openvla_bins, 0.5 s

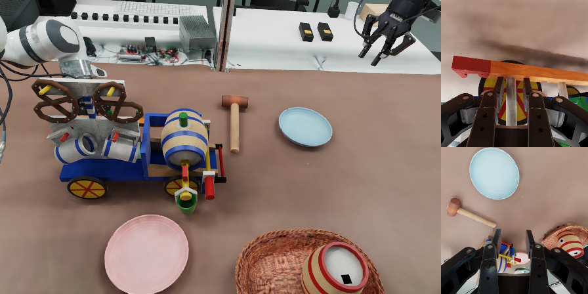R 405 -243 795, -38 74 56, 57 66 -49, 36. L -381 -33 898, 24 97 8, 92 -26 30, 23. Camera 745, 10 -66 -75

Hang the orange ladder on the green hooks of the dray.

128 128 128 128 128 128 107 120 91 123 135 127 129 69
